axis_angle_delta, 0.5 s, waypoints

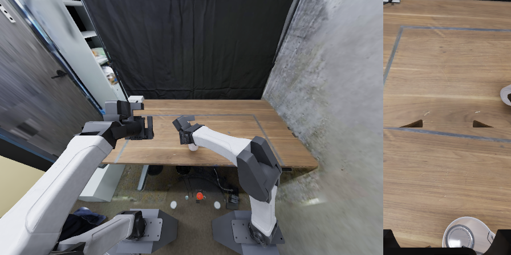R 401 46 97, 67 6 -74, 13 -99 3, 45. L 335 254 231, 73 0 -68, 1 -100 2, 73. Camera 4 15 642, 69 2 -73, 2 -100 -1

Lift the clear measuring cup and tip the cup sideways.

right position: 1.6 0.3 -1.2; rotation: 0.81 -0.59 0.07 1.9; gripper: 4.0
left position: 0.0 0.0 0.0
